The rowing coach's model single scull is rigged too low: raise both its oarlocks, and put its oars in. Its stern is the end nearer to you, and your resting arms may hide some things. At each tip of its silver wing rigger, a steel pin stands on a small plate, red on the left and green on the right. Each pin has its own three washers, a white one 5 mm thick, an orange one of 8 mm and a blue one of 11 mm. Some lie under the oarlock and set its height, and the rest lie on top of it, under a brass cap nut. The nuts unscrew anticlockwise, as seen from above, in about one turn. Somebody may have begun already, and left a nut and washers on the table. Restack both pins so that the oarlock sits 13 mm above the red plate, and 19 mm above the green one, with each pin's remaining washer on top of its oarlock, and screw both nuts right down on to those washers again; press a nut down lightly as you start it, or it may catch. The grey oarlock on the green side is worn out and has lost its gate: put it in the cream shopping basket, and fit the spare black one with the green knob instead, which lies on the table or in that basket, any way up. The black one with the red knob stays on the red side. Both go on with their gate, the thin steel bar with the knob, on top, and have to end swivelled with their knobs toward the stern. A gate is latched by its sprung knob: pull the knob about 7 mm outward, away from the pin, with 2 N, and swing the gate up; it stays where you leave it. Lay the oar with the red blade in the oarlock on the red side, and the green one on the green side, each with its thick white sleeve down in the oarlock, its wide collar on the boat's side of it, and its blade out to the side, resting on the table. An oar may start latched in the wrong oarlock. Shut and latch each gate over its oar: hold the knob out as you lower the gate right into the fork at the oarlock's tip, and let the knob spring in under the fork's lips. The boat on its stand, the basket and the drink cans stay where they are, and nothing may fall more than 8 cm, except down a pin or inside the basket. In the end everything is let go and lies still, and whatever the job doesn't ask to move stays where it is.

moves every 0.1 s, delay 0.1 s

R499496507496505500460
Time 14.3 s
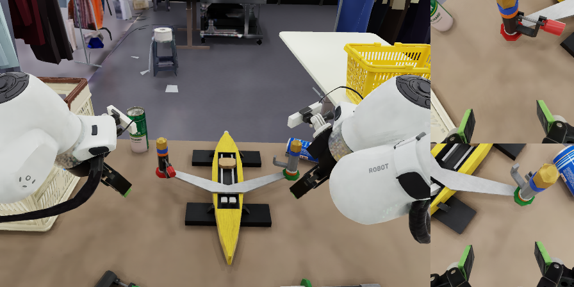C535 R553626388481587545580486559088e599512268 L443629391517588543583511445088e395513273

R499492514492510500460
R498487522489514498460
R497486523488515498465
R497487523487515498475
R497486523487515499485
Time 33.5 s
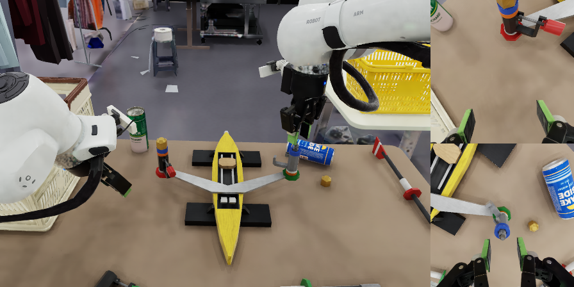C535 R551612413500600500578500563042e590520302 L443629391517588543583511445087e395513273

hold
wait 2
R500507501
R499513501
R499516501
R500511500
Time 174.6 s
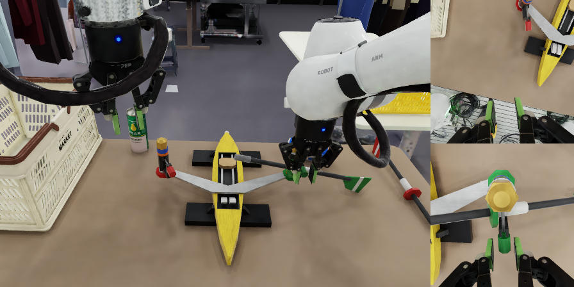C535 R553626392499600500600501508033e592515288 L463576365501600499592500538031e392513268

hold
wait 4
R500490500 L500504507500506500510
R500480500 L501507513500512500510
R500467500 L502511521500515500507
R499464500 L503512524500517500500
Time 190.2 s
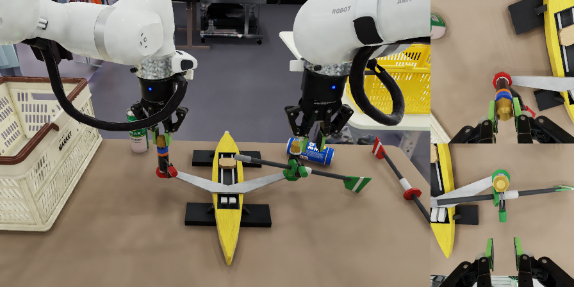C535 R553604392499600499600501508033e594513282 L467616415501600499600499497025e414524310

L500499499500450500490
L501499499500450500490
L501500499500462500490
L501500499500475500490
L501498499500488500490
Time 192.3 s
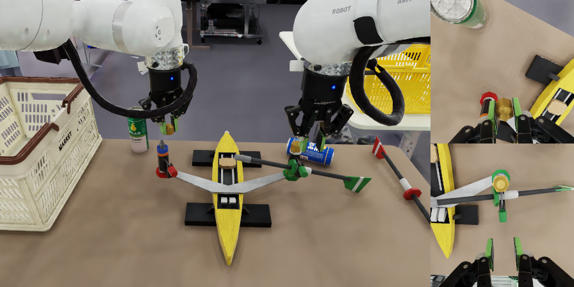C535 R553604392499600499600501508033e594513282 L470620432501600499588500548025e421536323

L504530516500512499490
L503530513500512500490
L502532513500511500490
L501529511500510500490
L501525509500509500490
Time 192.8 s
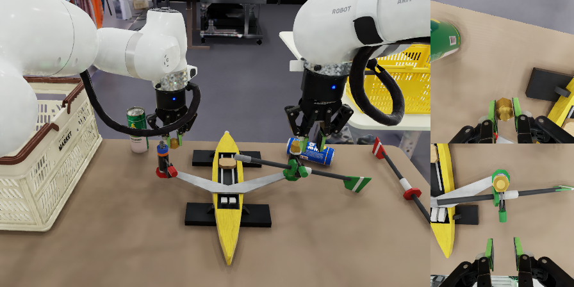C535 R553604392499600499600501508033e594513282 L471636439501600498596500529025e424544330

L500513505500505500490
L500510504
L500510503500501499490
L500515503
L500512503501501499490
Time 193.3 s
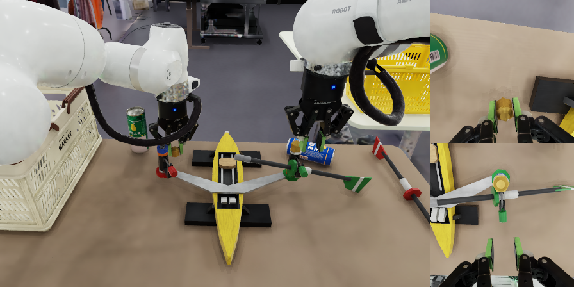C535 R553604392499600499600501508033e594513282 L471644440501600498597500524025e425548333

L501506501
L500505500
L500506500
L500507501
L500506501
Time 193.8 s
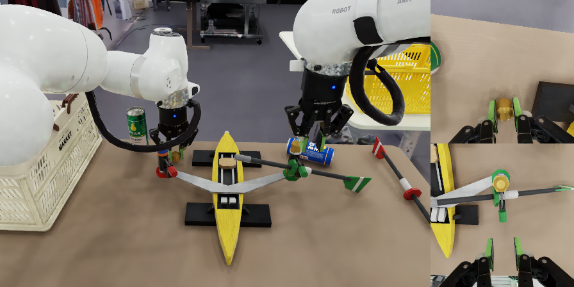C535 R553604392499600499600501508033e594513282 L472647441501600499597499524025e425549334

L500504501
L500503501
L500502501500501500517
L500502501500501500517
L500500501500500500517
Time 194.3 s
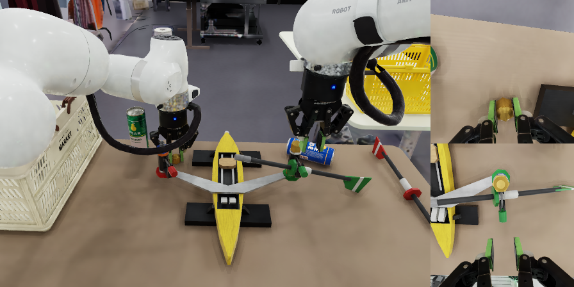C535 R553604392499600499600501508033e594513282 L472649441501600499597499523032e425550334

L500500501500500500509
hold
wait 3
L500488499
L500476499
L498457493500501500500
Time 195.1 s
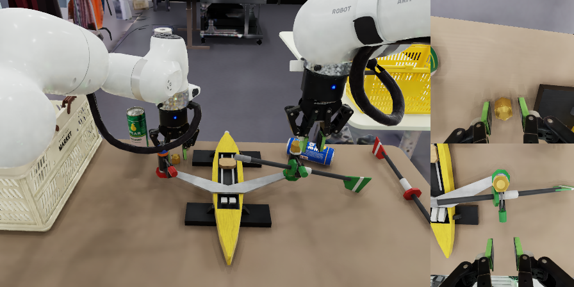C535 R553604392499600499600501508033e594513282 L472644441501600499597499523041e424548333

L497449488500502501500
L497447481500503501500
L497450477499503500500
L496461468499503500500
L493469463
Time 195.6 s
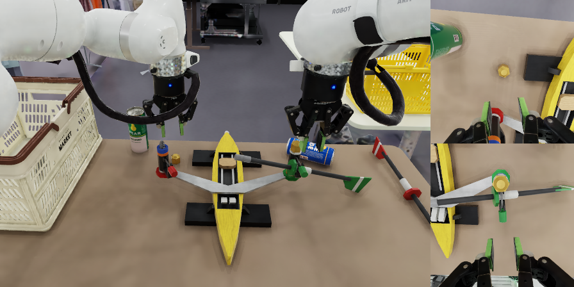C535 R553604392499600499600501508033e594513282 L470618432501600498598500518041e421536324

L495484465501502500500
L496494476
L497501484
L499500488500501500500
L499496489
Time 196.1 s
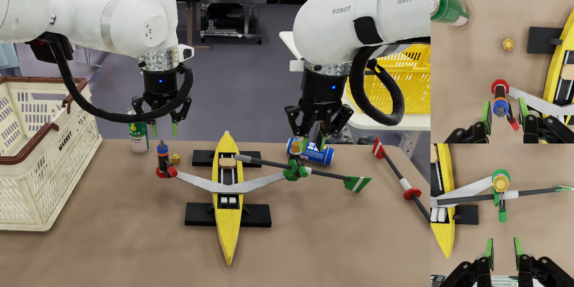C535 R553604392499600499600501508033e594513282 L468614420501600498599500516041e416527314

L498497490
L498500491
L499499492
L499499492
L499498492
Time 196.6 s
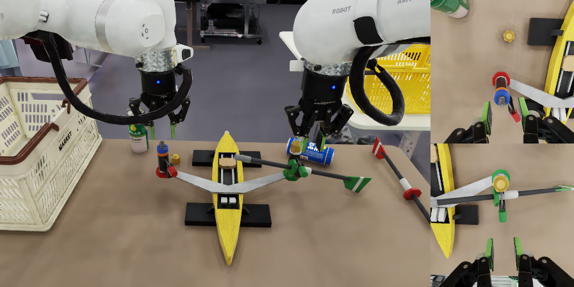C535 R553604392499600499600501508033e594513282 L468612416501600498599500515041e414525310

L499499495
hold
hold
hold
L500508500
L499514500
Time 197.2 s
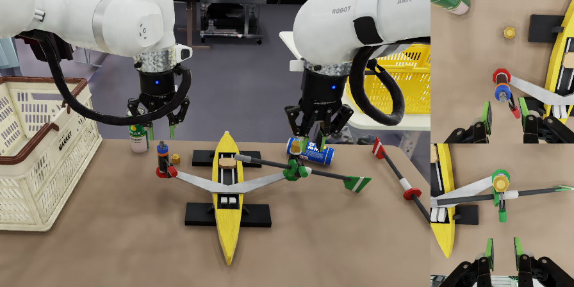C535 R553604392499600499600501508033e594513282 L467613415501600498599500515041e414524309

L500516500
L500511501500501500500
L500506500
L500506500
L500508500
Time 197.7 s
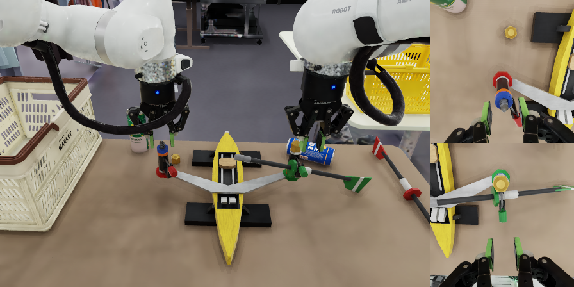C535 R553604392499600499600501508033e594513282 L467618415500600498599500515041e414525310

L500508501
L500506501
L500505500
L500503500500500500460
L500501500501500500460
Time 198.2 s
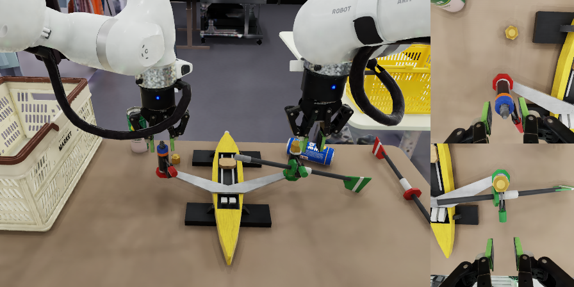C535 R553604392499600499600501508033e594513282 L467621415500600498599500515038e415525311

L500500501501500500462
L500500500500500500472
L500500499500500500473
L500500499500500500473
L500500499500500500473
hold
L500490500
L500480500
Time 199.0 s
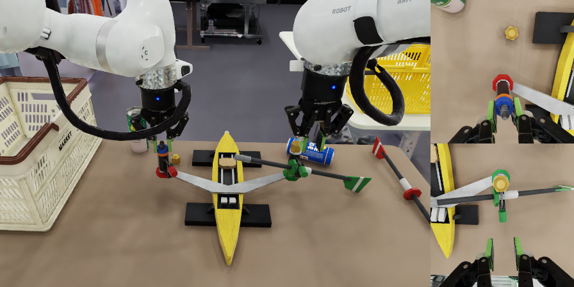C535 R553604392499600499600501508033e594513282 L467621415500600499599500515027e414524310

L500470500
L500470500
L497481505499502501490
L494490509499504501490
L488507518500508500490
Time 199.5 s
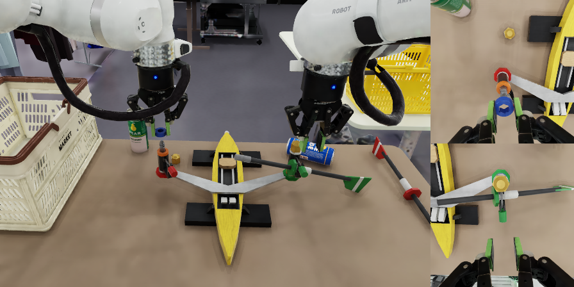C535 R553604392499600499600501508033e594513282 L467609415500600499599500513027e414524309

L485518523500512499490
L487519521500510499490
L491521517500510499490
L493524514500512500490
L492526513500511500490
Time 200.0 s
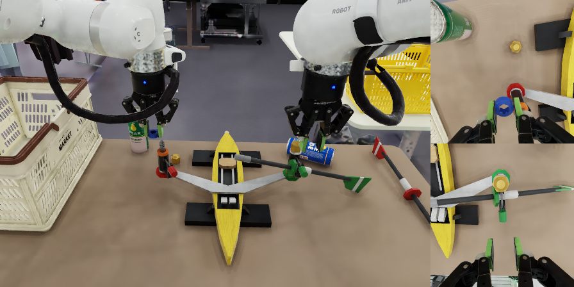C535 R553604392499600499600501508033e594513282 L460619425500600499600500492027e414528316

L494529512500511499490
L496529509500513499490
L496531508500512499490
L497532508500511499490
L498526506500510499490
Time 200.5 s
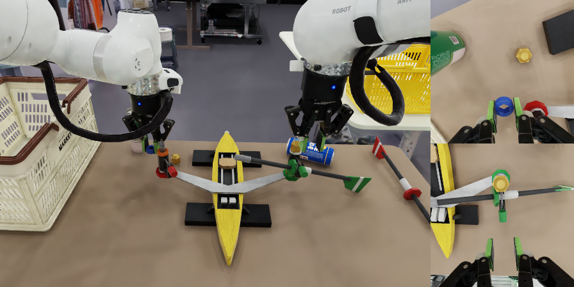C535 R553604392499600499600501508033e594513282 L457635430500600499596500471027e415533322

L498523504500508500490
L499513504500504500490
L500510502
L500509502500501499490
L499514502
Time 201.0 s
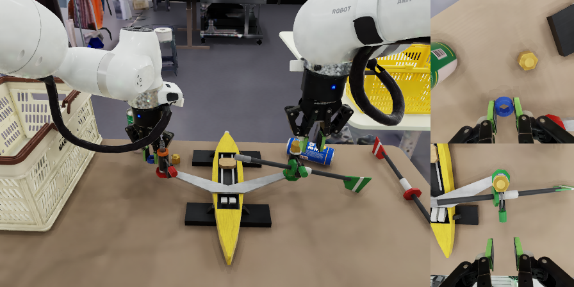C535 R553604392499600499600501508033e594513282 L456642430499600498593500464027e416535325

L500512503
L501507502
L501505501
L501507501
L500508501
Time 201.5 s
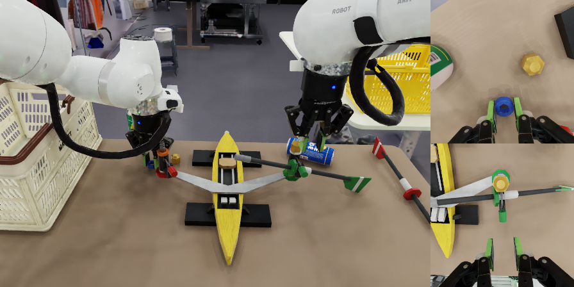C535 R553604392499600499600501508033e594513282 L456647431500600498593500464027e416537326

L501506501
L501504501
L501502501500501500514
L500502501500501500514
L500500501500501500514
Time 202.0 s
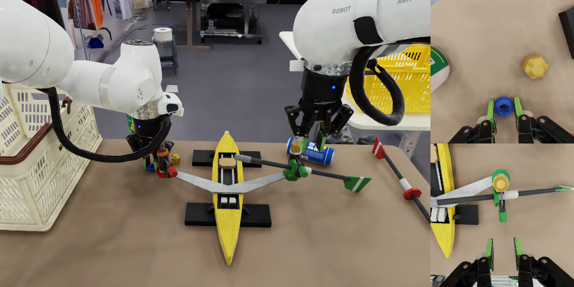C535 R553604392499600499600501508033e594513282 L456649431499600498593500464034e417537327

L500500501500500500507
hold
hold
L500490501
L500480501
L501462497500499500500
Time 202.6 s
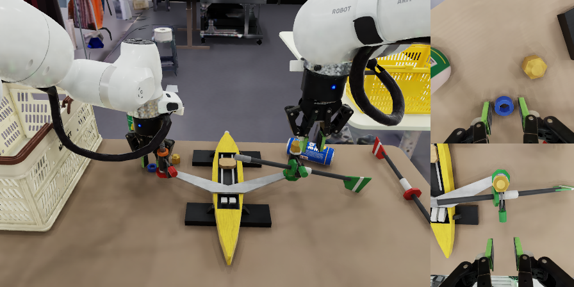C535 R553604392499600499600501508033e594513282 L456645431500600499593500464041e416536326

L502453494500497500500
L504448492500496500500
L505449492500495500500
L505452491500495500500
L504454491500495500500
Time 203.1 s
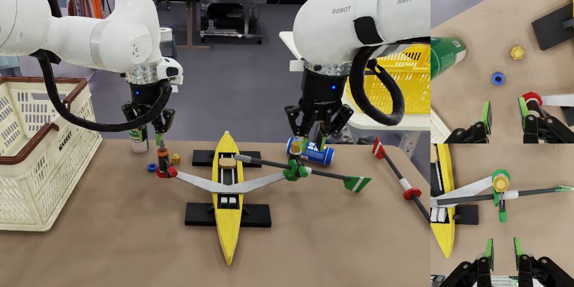C535 R553604392499600499600501508033e594513282 L458620428500600499595499470041e414530319

L505462490499496500500
L507469489499496500500
L511484485500497500500
L513493481500498500500
L508500486
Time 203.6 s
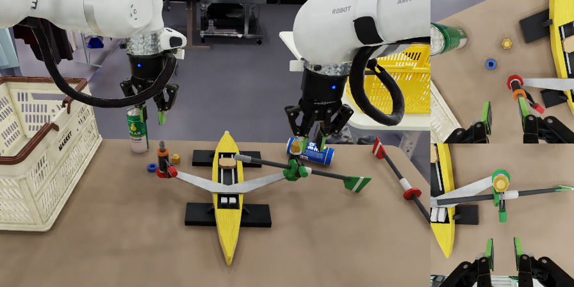C535 R553604392499600499600501508033e594513282 L463606421501600499597499476041e413526313

L505505491500498500500
L504509493
L507510490501499500500
L506507492
L503504494500498500500
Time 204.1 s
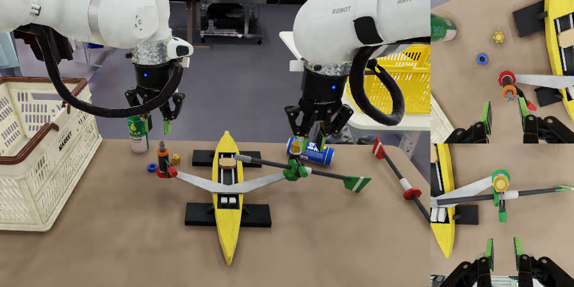C535 R553604392499600499600501508033e594513282 L466610417500600499598499478041e413524311

L502505495
L504505495
L505505494
L504504494
L502502496
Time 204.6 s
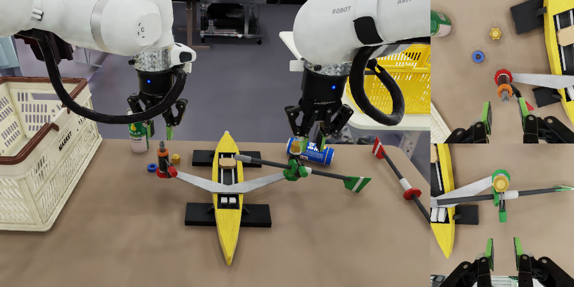C535 R553604392499600499600501508033e594513282 L467612415500600499598500479041e413524310

hold
hold
hold
L500509500500499500500
L500516500
L500515501
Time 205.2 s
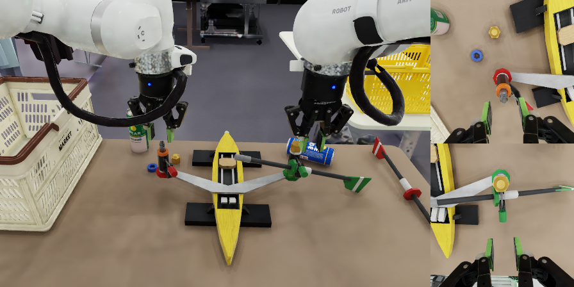C535 R553604392499600499600501508033e594513282 L467615414500600499598500480041e413524309

L501511501
L500508500
L500511500
L500511501
L500506502
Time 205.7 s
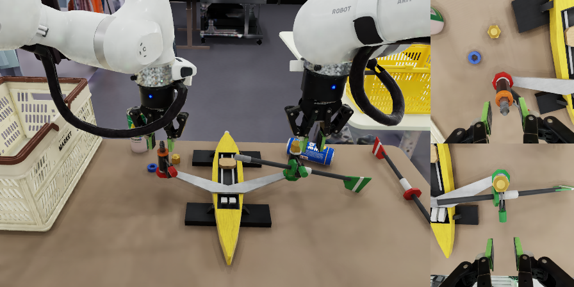C535 R553604392499600499600501508033e594513282 L467621414500600499598500480041e414524310

L500505501
L500506501500499500500
L500507501
L500506501
L500504501
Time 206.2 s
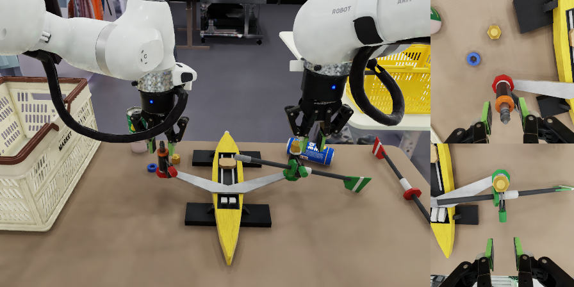C535 R553604392499600499600501508033e594513282 L467623415500600499598500481041e414525311

L500502501500500500460
L500501501500500500460
L500500501500500500463
L500500501500500500472
L499500501500500500473
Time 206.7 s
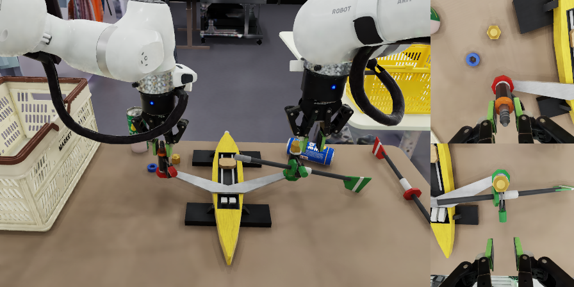C535 R553604392499600499600501508033e594513282 L467624415500600499598499481027e414525311

L500500500500500500473
L500500500500500500473
hold
L500491500
L500481500
L500470500
L499466500
L499473497
L498481493500499501490
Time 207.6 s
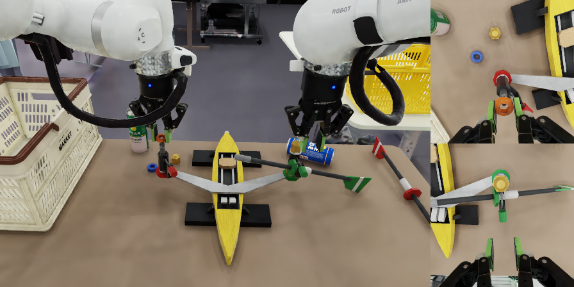C535 R553604392499600499600501508033e594513282 L467611415501600499598499481027e412523308

L495498481500494500490
L491510472500490500490
L489519466501489500490
L490520468501489500490
L491519470501490500490
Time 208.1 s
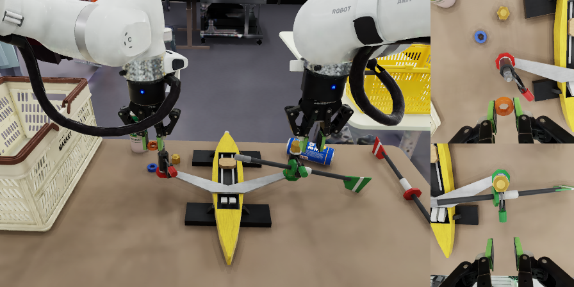C535 R553604392499600499600501508033e594513282 L463615402500600499600500497027e408519300

L490521472501490500490
L491522473501490500490
L492522475500490500490
L493524479500491500490
L494527481501491500490
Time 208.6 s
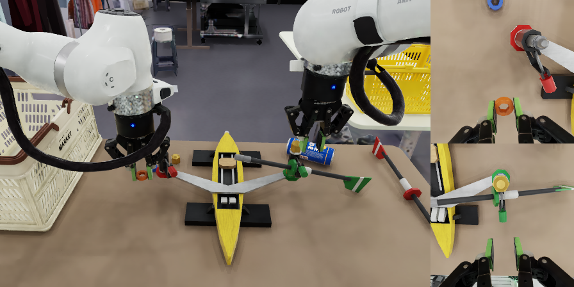C535 R553604392499600499600501508033e594513282 L458626390500600498599500515027e404516293

L494531480501490500490
L497518487501494500490
L497516490501495500490
L498517491500493500490
L497524488500493500490
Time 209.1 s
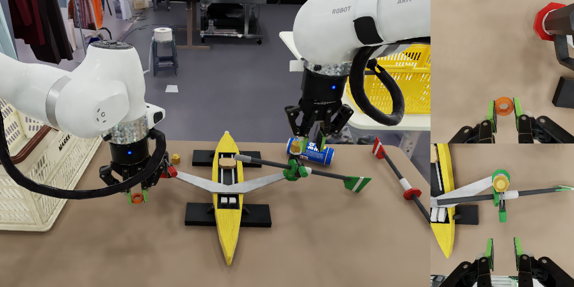C535 R553604392499600499600501508033e594513282 L455638383500600499596500529027e404516292

L500514495501496500490
L500509498
L500510497
L500513497
L500511498
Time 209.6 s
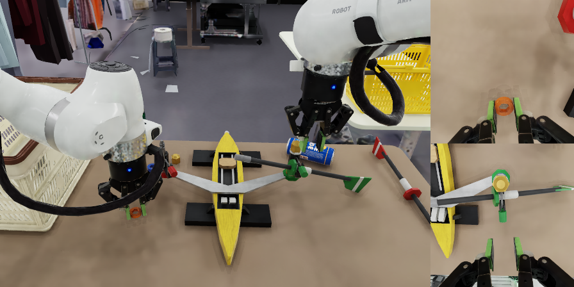C535 R553604392499600499600501508033e594513282 L455645381500600499595500532027e405516293

L500506499
L500506498
L500507499
L500508499
L501506500
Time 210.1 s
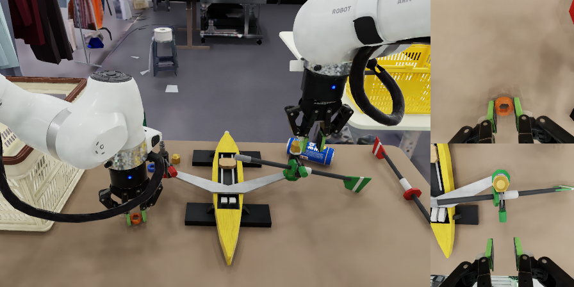C535 R553604392499600499600501508033e594513282 L455648381500600499595500532027e406517295

L500505500
L500502499500499500514
L500501499500499500514
L500500499500500500514
L500500499500500500507
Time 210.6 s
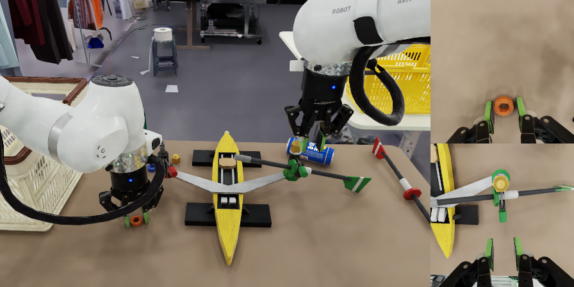C535 R553604392499600499600501508033e594513282 L455649381500600499594500533041e406517295

hold
hold
L501488500
L501476500
L501457505
L502449509499498500500
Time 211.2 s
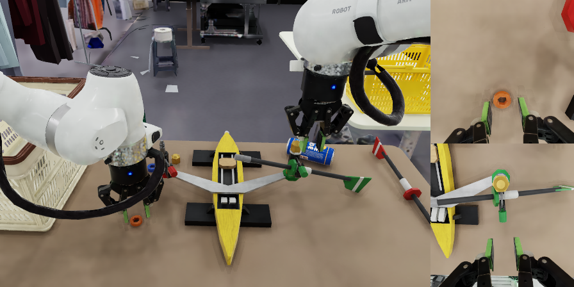C535 R553604392499600499600501508033e594513282 L455641382501600500594499533041e404516292

L504445514499497500500
L506446514499496500500
L507451515499496500500
L506454516499497500500
L508465522499497500500
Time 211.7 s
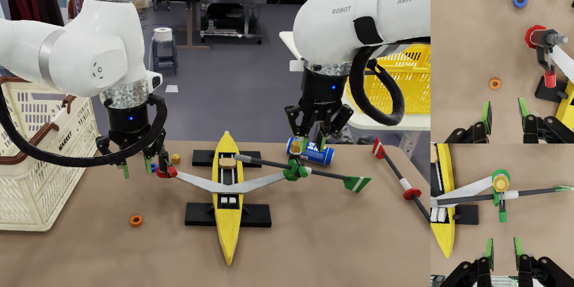C535 R553604392499600499600501508033e594513282 L458614390501600500592499539041e402515289

L510473527499497501500
L513490532499497501500
L512500533
L510505529499498500500
L505502516
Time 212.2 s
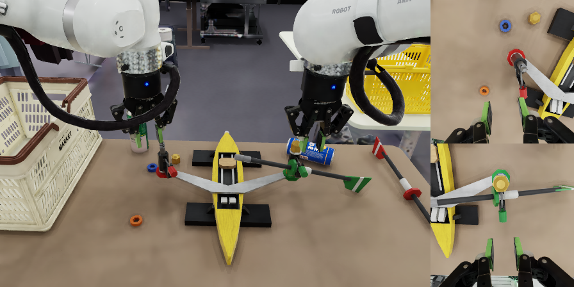C535 R553604392499600499600501508033e594513282 L463608404501600500590500543041e407518298

L505502511
L504504511
L506508515500499500500
L505507514
L504503509
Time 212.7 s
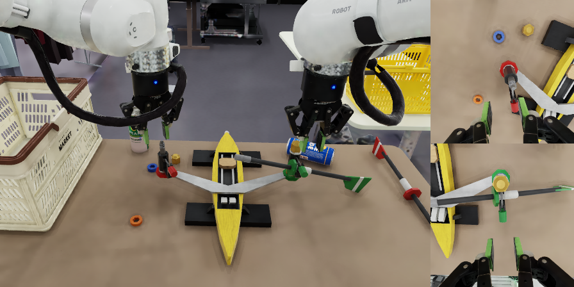C535 R553604392499600499600501508033e594513282 L465611410500600499590500544041e411521305

L503502507
L503503507
L503504507500499500500
L503503507
L502502506
